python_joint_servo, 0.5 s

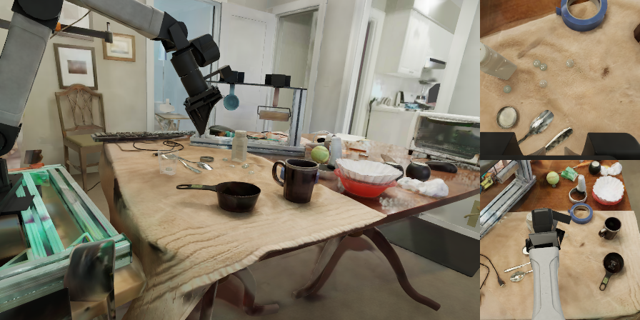R joints 7 110 95 -46 9 23, 444 49 122, 50 -8 -86, -30 -95 -8, 23. Camera 204 -655 232, 45 86 -25, 89 -45 8
arm.servo_j([0.128, 1.926, 1.665, -0.803, 0.150, 0.409])
arm.gripper.move(0.023)

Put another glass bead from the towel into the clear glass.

arm.servo_j([0.105, 2.240, 2.045, -0.856, 0.094, 0.222])
arm.gripper.move(0.032)
